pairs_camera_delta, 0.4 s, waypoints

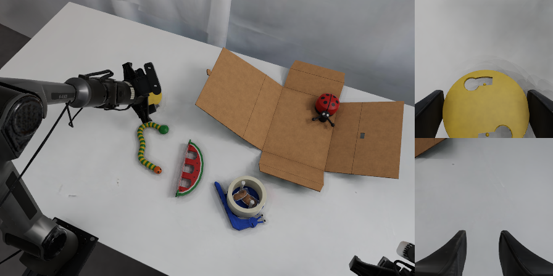R 332 234 535, 34 -9 93, 85 46 -27, 28. L -164 -128 856, 28 -14 95, 32 95 4, 73. Camera 732, 0 -49 -87

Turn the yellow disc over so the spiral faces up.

R: position x=+0 y=+0 z=-1 rotation rx=+0.2 ry=+0.0 rz=+0.3 grip=-1 | L: position x=-60 y=+0 z=+0 rotation rx=+4.2 ry=-24.2 rz=+23.9 grip=-4
